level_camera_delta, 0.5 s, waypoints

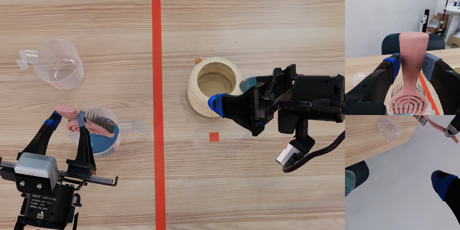R 80 550 176, -84 50 21, -54 -71 -46, 95. L -143 546 144, 17 -1 99, 99 0 -17, 27. Camera 819, 0 97 25, 100 0 0

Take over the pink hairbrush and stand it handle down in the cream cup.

R500500500500500500500 L548459561452515490473
